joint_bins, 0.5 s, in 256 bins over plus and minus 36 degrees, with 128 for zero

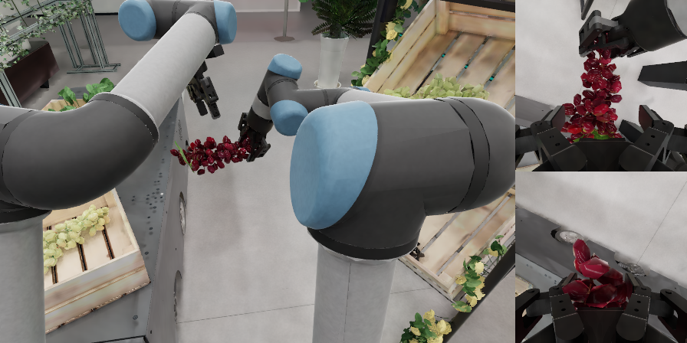R joints -181 -77 95 -122 -71 70, 628 -45 241, 24 32 -92, -89 -31 -34, 55. L joints -202 -63 51 -72 -109 44, 623 51 366, -22 -27 -94, -88 -37 31, 85. Camera -129 31 738, 79 -11 -61, -14 -99 0

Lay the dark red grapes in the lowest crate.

95 105 178 71 103 153 45 128 128 128 128 128 128 255
